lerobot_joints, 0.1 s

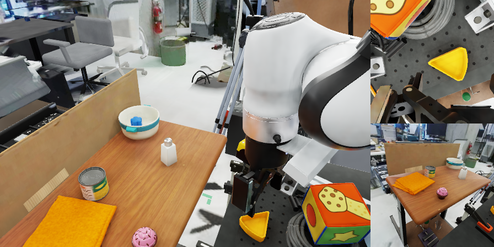R joints -5 -13 14 -175 5 156 26, 264 34 87, -10 -1 -99, 38 92 -4, 89. Camera 254 422 507, 36 -76 -55, -90 -43 0
{"j1.pos": -4.5, "j2.pos": -12.8, "j3.pos": 13.8, "j4.pos": -175.0, "j5.pos": 4.8, "j6.pos": 155.9, "j7.pos": 26.1, "grip.pos": 100}

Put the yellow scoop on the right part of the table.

{"j1.pos": -6.7, "j2.pos": -9.6, "j3.pos": 14.8, "j4.pos": -174.9, "j5.pos": 2.0, "j6.pos": 159.1, "j7.pos": 29.2, "grip.pos": 100}
